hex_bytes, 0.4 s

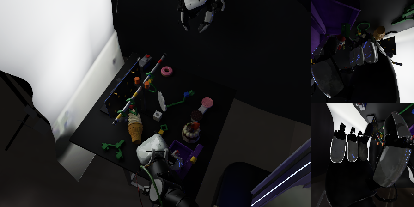R 148 633 737, -11 82 -56, 98 0 -20, 30, tips 36 99 71, 38 44 76, 22 74 7, 37 72 -7, 50 71 -23. L 62 771 286, 68 66 32, -58 23 78, 17, tips 25 -92 76, 25 -47 78, 19 -76 9, 34 -74 0, 49 -77 -18. Camera 832, 0 84 54, 100 0 0

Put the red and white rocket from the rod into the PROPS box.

8008008008008008009FF80080080080080080080080080080080080080080080088081B8698047ED7E0FFF800800800800800800800800800800800800800800800
